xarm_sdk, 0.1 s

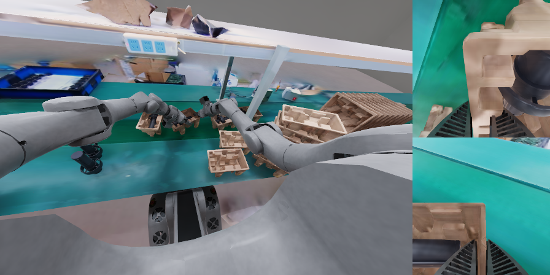R 632 -140 88, 65 34 -68, 46 -89 -1, 13. L 540 -83 87, 33 -61 -72, 88 47 0, 26. Base. Head -14 51. Camera -109 11 704, 61 -23 -76, -21 -97 12
right.set_servo_cartesian([632.4, -140.1, 88.4, -179.5, -47.2, 27.1])
right.set_gripper_position(92)
left.set_servo_cartesian([540.0, -83.4, 87.1, 179.9, 44.0, 118.2])
left.set_gripper_position(185)
base.move(0.0, 0.0, 0.0)
head.move(-14.2, 50.7)

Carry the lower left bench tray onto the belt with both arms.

right.set_servo_cartesian([634.4, -142.0, 89.8, -179.8, -47.1, 27.4])
right.set_gripper_position(208)
left.set_servo_cartesian([538.0, -86.7, 87.6, 180.1, 44.0, 118.1])
left.set_gripper_position(298)
base.move(-0.2, 0.0, 0.0)
